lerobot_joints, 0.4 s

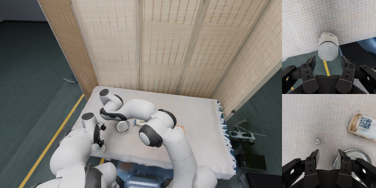R joints 32 46 19 -79 -22 126 11, 531 283 110, 10 1 -99, 2 -100 -1, 40. L joints 26 -29 -10 -173 2 136 -8, 248 349 126, -16 7 -98, -37 -93 0, 55. Camera -59 -11 1091, 64 4 -76, 5 -100 -1
{"right_j1.pos": 32.0, "right_j2.pos": 45.9, "right_j3.pos": 19.3, "right_j4.pos": -79.3, "right_j5.pos": -21.8, "right_j6.pos": 126.4, "right_j7.pos": 11.2, "right_grip.pos": 47, "left_j1.pos": 25.9, "left_j2.pos": -28.8, "left_j3.pos": -10.0, "left_j4.pos": -172.6, "left_j5.pos": 2.4, "left_j6.pos": 136.2, "left_j7.pos": -7.8, "left_grip.pos": 65}

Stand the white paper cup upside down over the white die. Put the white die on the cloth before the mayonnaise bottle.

{"right_j1.pos": 33.6, "right_j2.pos": 51.8, "right_j3.pos": 19.4, "right_j4.pos": -71.5, "right_j5.pos": -23.0, "right_j6.pos": 124.5, "right_j7.pos": 5.9, "right_grip.pos": 47, "left_j1.pos": 25.9, "left_j2.pos": -28.8, "left_j3.pos": -10.0, "left_j4.pos": -172.6, "left_j5.pos": 2.4, "left_j6.pos": 136.2, "left_j7.pos": -7.8, "left_grip.pos": 65}
